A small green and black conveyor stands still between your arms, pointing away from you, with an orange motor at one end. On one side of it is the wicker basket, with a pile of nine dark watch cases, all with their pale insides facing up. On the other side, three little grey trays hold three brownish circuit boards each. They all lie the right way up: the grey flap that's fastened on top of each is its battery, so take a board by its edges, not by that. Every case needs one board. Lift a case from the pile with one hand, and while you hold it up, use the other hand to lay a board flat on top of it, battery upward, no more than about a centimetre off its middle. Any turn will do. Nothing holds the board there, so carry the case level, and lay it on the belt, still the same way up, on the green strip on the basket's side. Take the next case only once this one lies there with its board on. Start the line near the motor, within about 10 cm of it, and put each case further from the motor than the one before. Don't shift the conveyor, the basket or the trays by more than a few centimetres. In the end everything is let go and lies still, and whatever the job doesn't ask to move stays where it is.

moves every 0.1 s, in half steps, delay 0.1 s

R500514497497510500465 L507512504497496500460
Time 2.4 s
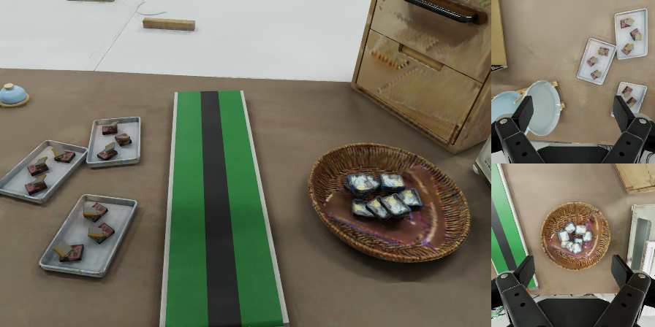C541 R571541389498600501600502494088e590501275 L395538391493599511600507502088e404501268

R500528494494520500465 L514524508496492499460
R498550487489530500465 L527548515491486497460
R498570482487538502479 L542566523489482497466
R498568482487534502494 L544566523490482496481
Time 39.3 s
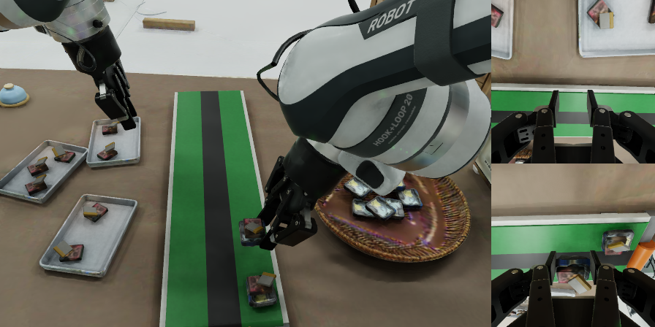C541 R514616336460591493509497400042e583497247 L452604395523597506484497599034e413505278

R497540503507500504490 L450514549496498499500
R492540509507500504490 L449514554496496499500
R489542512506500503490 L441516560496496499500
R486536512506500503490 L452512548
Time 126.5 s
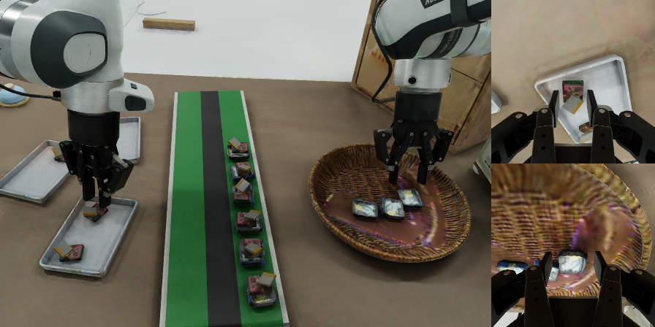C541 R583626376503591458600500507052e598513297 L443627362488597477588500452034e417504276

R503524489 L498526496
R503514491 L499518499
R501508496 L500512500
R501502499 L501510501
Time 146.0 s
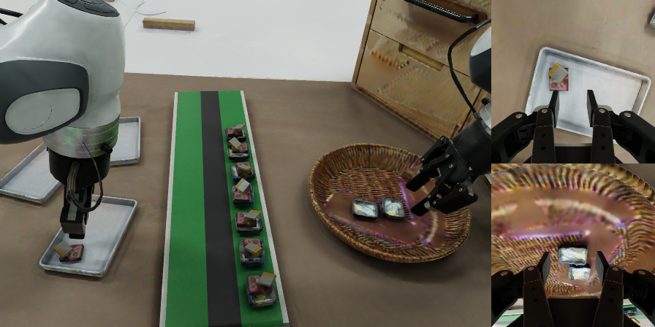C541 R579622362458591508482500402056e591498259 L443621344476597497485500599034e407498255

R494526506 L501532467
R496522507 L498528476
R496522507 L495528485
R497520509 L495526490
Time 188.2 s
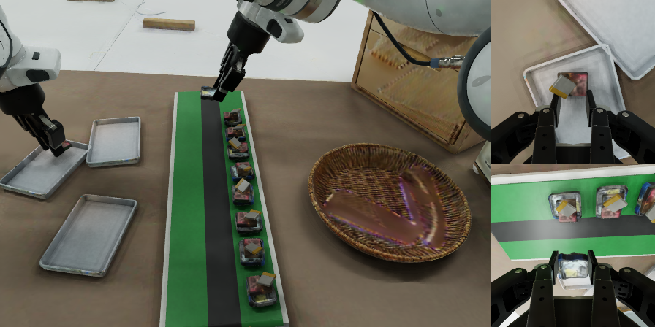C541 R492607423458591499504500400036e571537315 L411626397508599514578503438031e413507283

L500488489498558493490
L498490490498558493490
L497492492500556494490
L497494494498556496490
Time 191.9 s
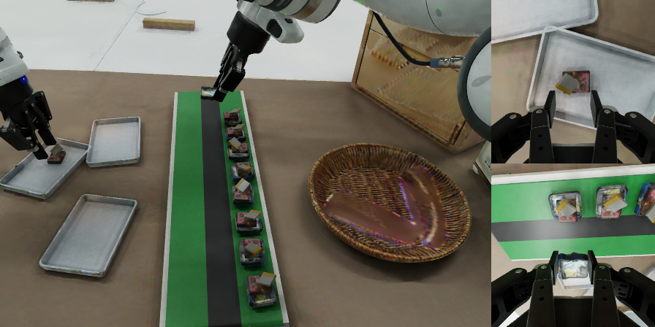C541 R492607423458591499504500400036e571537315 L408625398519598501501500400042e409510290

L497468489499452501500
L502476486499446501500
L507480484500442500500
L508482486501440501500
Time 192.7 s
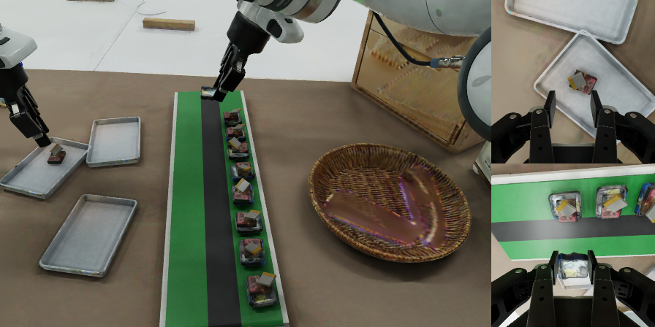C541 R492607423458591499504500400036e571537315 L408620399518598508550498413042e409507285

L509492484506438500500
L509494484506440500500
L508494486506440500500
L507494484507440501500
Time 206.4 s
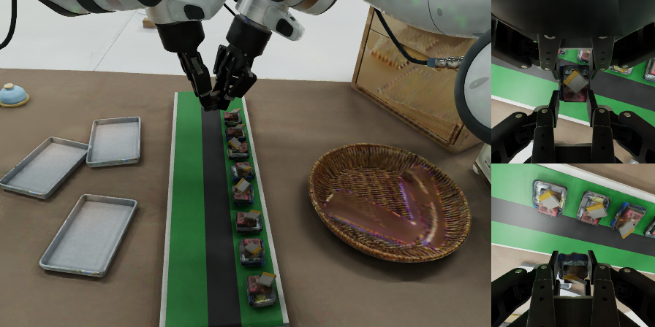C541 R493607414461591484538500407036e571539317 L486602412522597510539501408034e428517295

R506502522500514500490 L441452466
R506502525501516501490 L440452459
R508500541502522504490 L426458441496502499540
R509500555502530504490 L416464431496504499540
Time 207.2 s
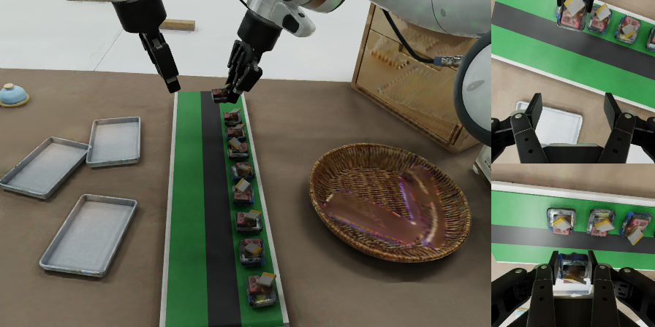C541 R499607423462592493517499401036e572540317 L468592408522597512541502409083e421509286

R496512571502534510490 L414482422496508499505
R495514575502536510490 L413482420496508499500
R493514571502532510490 L420484424496508499500
R492526570502534510490 L416484423496508499500
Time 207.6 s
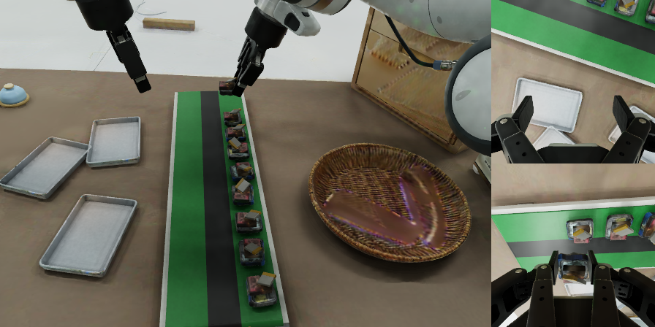C541 R503608431462592499500499400036e572543319 L456590402521597512541502409087e416505279

R490536568503536508490 L414484422496508499500
R489538561503532508490 L423484424496508499500
R489552553503530508490 L422484423497508497500
R488564547503530508490 L420482421497508497500
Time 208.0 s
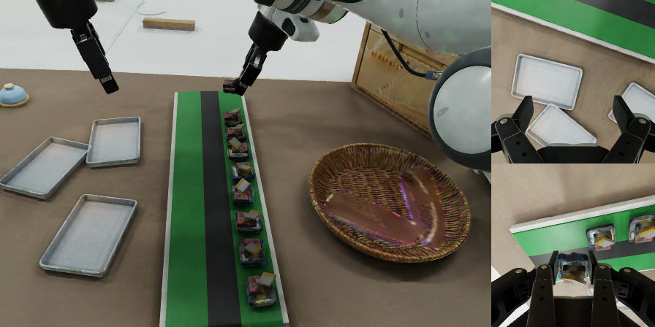C541 R504612438462592506484500401036e571548321 L444587397521597512541502409087e411502272

R485570536502522510490 L433486428497508497500
R485572524502514510490 L446488435496508499500
R485558516502508510490 L469494446496508499500
R486544512502504507490 L486498454496508499500
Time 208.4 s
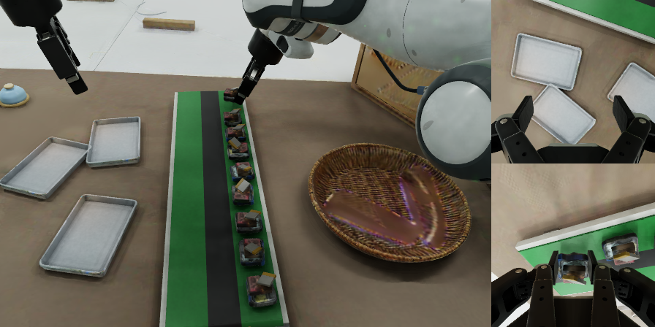C541 R504622441462592510476500403036e570551322 L435585392522597512542502409087e408501267

R486526509502504507490 L495500462497508497500
R486514509502502507490 L496502466499508499500
R486510509502502507490 L498500468499508499500
R486510509502502507490 L496500469499508499500
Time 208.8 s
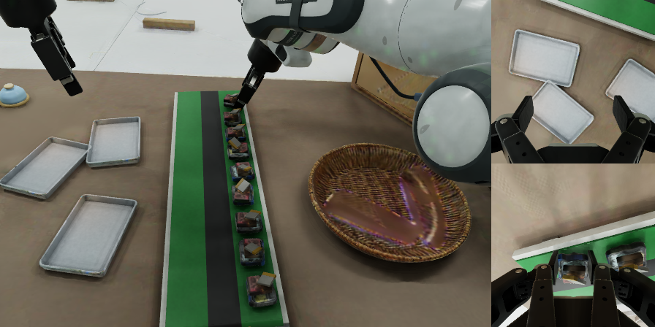C541 R504624441462592510476500403036e570552322 L435585391522597511541501409087e407500265

R486510509502502507490 L498498473499506499500
R486510509502502507490 L498496479
R487510507502502507514 L500498489
R492508506502500504509 L501500496
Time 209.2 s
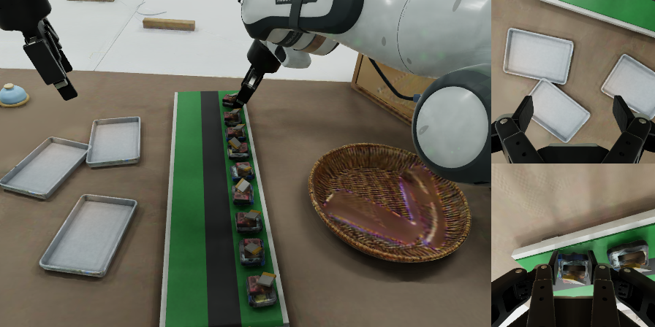C541 R503625442460591511474500403036e570552322 L434585387522597510539501408087e406500263

R494504503500500503509
R497502503501498501506 L502502504
L502502504
L500502506
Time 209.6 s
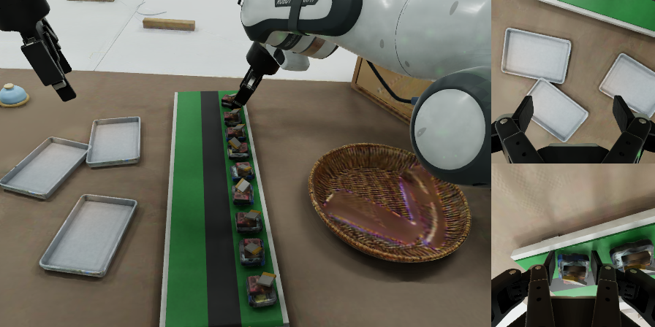C541 R503625442459591511474500403045e570553322 L434585387523597510538501408087e406499262

L500502506
L500502506
L502502504
L502502504
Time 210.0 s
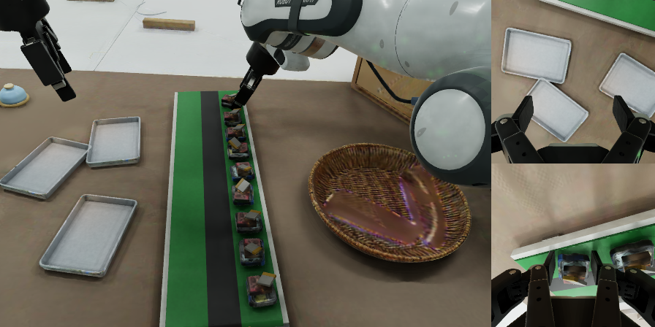C541 R503625442459591511475501403045e570553322 L434585387523597510538501408087e406499263

L502500504
L502500504
R501486499 L503500506
R503472497 L503498506
R511444494 L503498506
R521420487 L502496504
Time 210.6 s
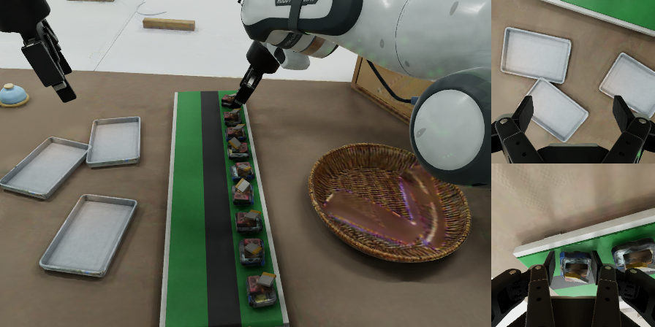C541 R502623443459590512475502403045e570552322 L434585387522597510538500408087e406500263

R524418481 L502498504
R540414466493500499540
R551416455491500497540
R559422446491500497540
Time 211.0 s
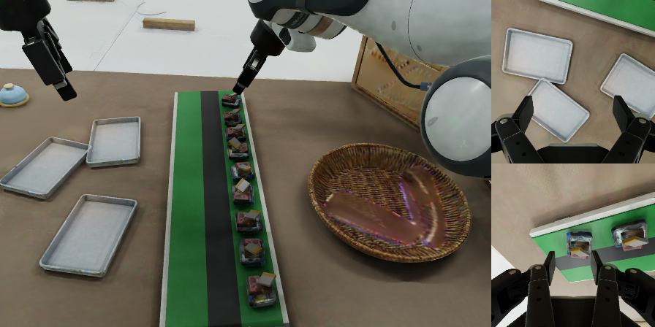C541 R505611444458590515474504404056e572547320 L434585387522597510538501408087e406500263

R570428434491498497532
R577432424490498496520
R579440420490498496508
R580442413490498496500
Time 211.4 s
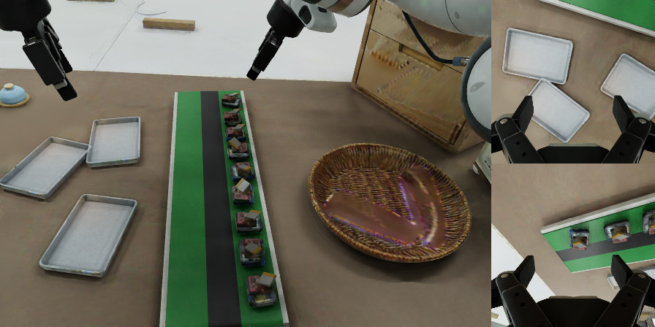C541 R514601442458590515473504404088e577537316 L434585388522597510538501408087e407500263

R578446412491498497500
R573452412491496497500
R559466421491496497500
R550472427491498497500
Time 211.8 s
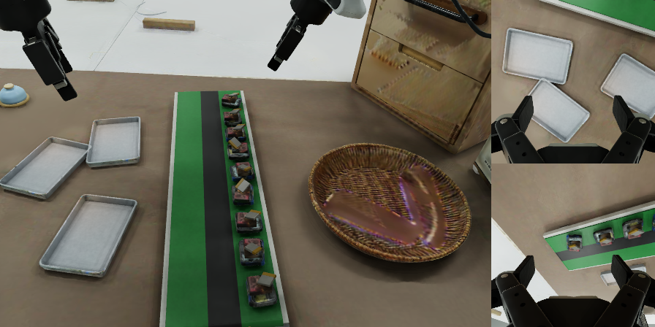C541 R524593436458590514474503404088e581527310 L434585388522597510538501408087e407500263

R542478432491498497500
R537480438493498496500
R532480443494498497500
R530482445493498499500
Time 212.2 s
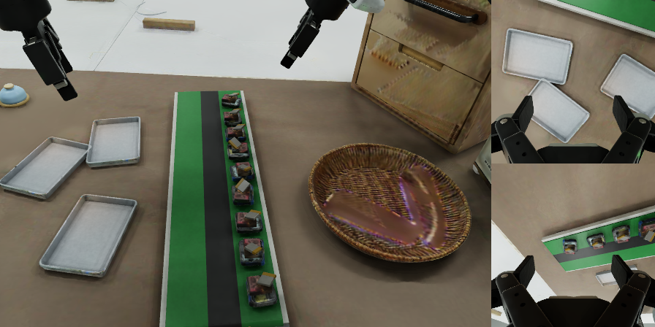C541 R528590432459590514474503404088e584522306 L435585388523597510538501408087e407500263

R526484450493498499500
R526486453493498499500
R524486454494498497500
R524484454494498497500
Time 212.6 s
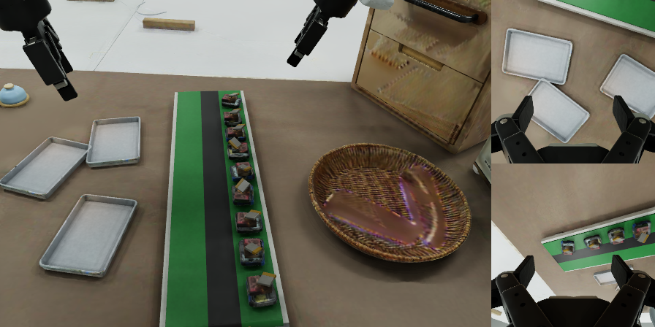C541 R531589430459590514474503404088e585520304 L435585387523597510538500408087e407500263

R523486456493498499500
R517488459493498499500
R515492461493498499500
R512494464494498497500
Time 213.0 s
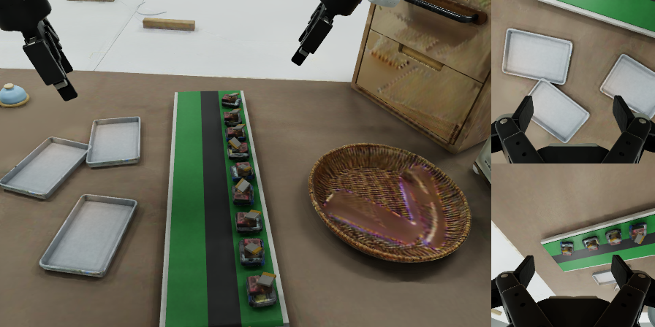C541 R532587429459590513474502404088e585519303 L435585387523597510538500408087e407500263

R509496464
R509496464
R509494470
R509494479
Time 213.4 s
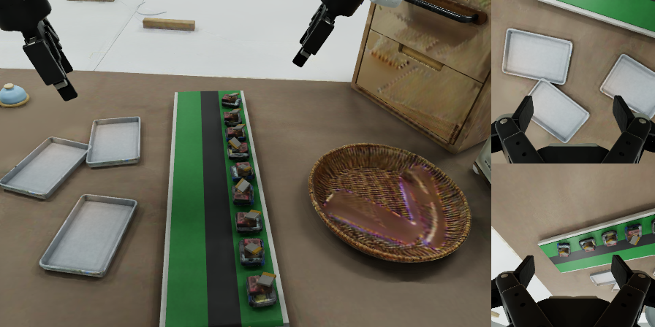C541 R533587426459591511475501403088e586517302 L435585387523597510538500408087e407500263

R505496489
R503500497
R500504503
R499504504
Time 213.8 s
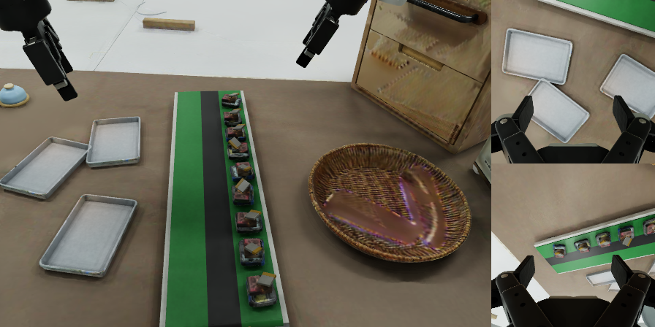C541 R533586424459591511475500403088e586516300 L435585387523597510538500408087e407500263

R499504507
R499502507
R499500507
R499500507
R499500507
R499500507
R499500507
R499500507
R499500507
R499500507
R499502507
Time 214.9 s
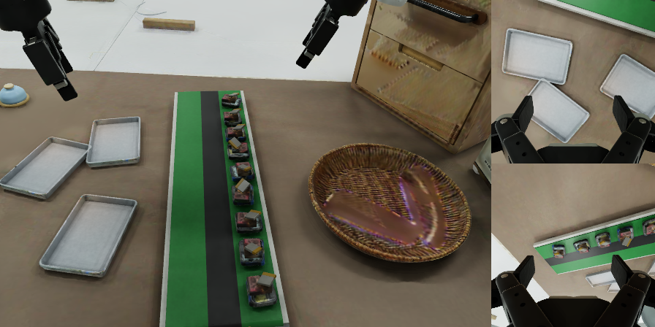C541 R533587424459591511475500403088e586516300 L435585387523597510539500408087e407500263

R500502506
R499502504
hold
hold
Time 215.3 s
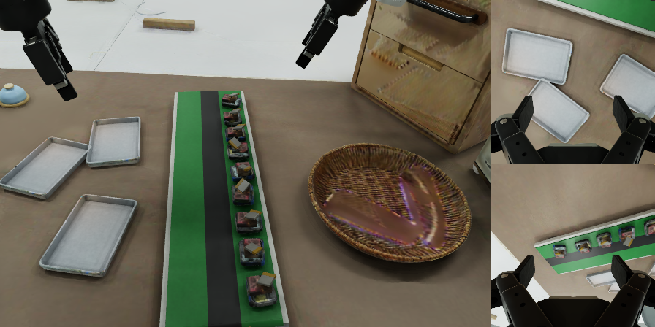C541 R533587425459591511475500403088e586516300 L435585387523597510539500408087e407500263

hold
hold
hold
hold
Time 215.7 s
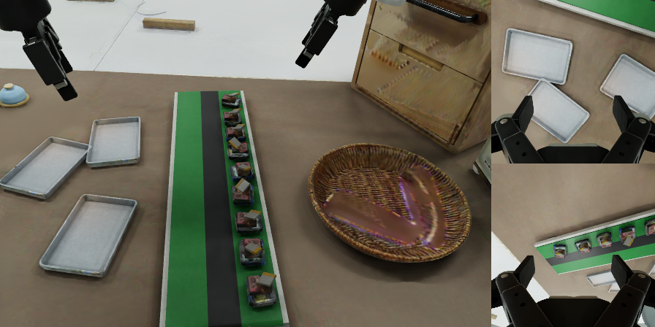C541 R533587425459591511475500403088e586516301 L435585387523597510539500408087e407500263

done
